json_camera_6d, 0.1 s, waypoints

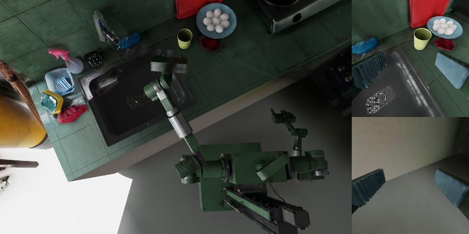R 831 -58 1758, -4 -59 80, 100 -4 1, 86. L -22 -299 1036, 6 -59 81, 100 8 -2, 86. Base. Head 31 6. Camera 1131, 0 -21 -98
{"right": {"position": [0.831, -0.058, 1.758], "rotation": [-0.030, -0.804, -0.594, 0.999, -0.045, 0.011], "gripper": 0.086}, "left": {"position": [-0.022, -0.299, 1.036], "rotation": [0.051, -0.806, -0.590, 0.997, 0.077, -0.019], "gripper": 0.086}, "base": [0.000, 0.000, 0.000], "head": [0.548, 0.101]}

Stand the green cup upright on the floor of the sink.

{"right": {"position": [0.830, -0.058, 1.758], "rotation": [-0.030, -0.801, -0.597, 0.999, -0.048, 0.013], "gripper": 0.086}, "left": {"position": [-0.021, -0.299, 1.036], "rotation": [0.062, -0.800, -0.596, 0.996, 0.087, -0.013], "gripper": 0.086}, "base": [0.013, 0.001, -0.028], "head": [0.547, 0.101]}
